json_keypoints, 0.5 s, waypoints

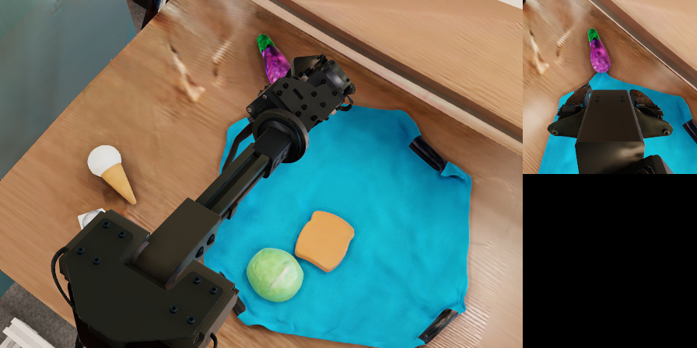R 416 92 82, 37 33 -87, 69 -73 2, 55. Camera 85 -104 754, 31 24 -92, 61 -79 0
{"arm": {"points": [371.7, 53.4, 186.0, 390.4, 119.9, 80.9, 442.2, 65.0, 82.5]}}

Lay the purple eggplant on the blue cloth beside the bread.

{"arm": {"points": [390.6, 85.2, 154.5, 409.0, 161.4, 56.0, 468.8, 114.8, 60.4]}}
